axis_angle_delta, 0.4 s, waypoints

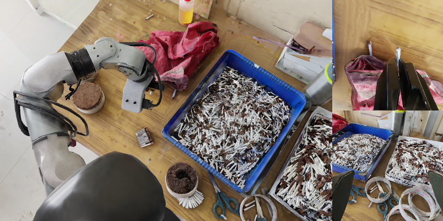R 176 -261 218, 85 45 -26, 46 -89 -1, 82. L 289 219 65, 19 -7 -98, -44 88 -15, 4. Camera 102 -44 756, 23 26 -94, 71 -70 -2

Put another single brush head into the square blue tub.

right position: 0.0 0.0 0.0
left position: -0.4 -8.2 4.5; rotation: 0.92 0.19 -0.35 4.7; gripper: 0.0
